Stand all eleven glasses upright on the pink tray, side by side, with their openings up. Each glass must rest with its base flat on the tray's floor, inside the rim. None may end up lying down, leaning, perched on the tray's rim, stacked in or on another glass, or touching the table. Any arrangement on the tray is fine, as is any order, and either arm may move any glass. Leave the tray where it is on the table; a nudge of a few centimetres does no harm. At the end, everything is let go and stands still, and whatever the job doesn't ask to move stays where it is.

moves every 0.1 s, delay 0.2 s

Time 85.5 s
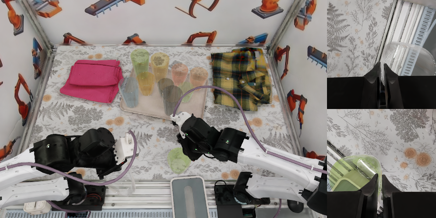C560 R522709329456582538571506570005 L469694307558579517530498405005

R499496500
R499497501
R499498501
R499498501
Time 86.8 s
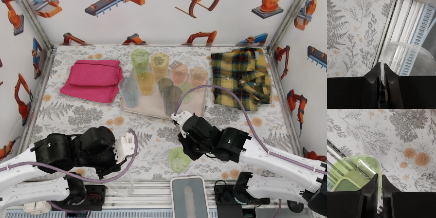C560 R522708330455581538572507569005 L468695309556581516533496406005

R504503529500497500496 L519490543505509496496
R503503530501497500496 L522486545507509494496
R501502531501496501496 L521488547507509494496
R500501532501496502496 L521488547507508494496
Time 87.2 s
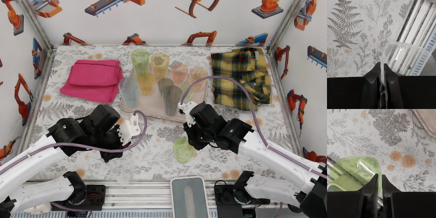C560 R527708339458582540576507565005 L469698322550585515538494408005

R501501532501496502496 L521489548506508494496
R501501532502496502496 L521489547506507495496
R501502532502496502496 L521490548506507495496
R502502533501496502496 L520490547506506496496
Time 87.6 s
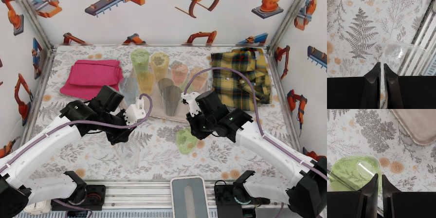C560 R531708349459582540577507564005 L473698336552584515537494407005

R502502533501497502496 L519491548506506496496
R503502533501497502496 L519492548505506496496
R503503533501497502496 L518492548505505497496
R503503533501497501496 L518493547504505497496
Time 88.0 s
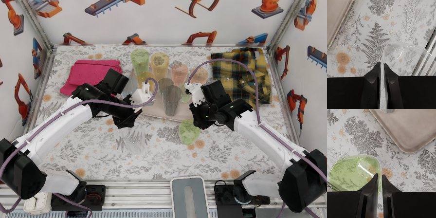C560 R533708358459582541577507563005 L477697350553584515536494407005

R504504533501497501496 L517494546504505497496
R504504533501497501496 L516494546504505497496
R505505533 L515496544503504498496
R505506533501498502496 L515497543502504499496
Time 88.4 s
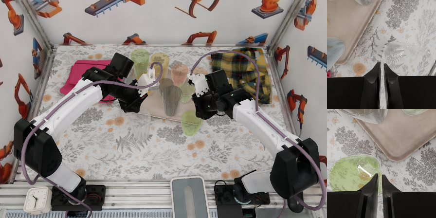C560 R536707368460582542578507562005 L481696365554583516535495407005

R504507532 L514499541501504499496
R504508532 L512501539500504500496
R502510533500498501496 L510504538499504500496
R501511534 L510505537498504501496
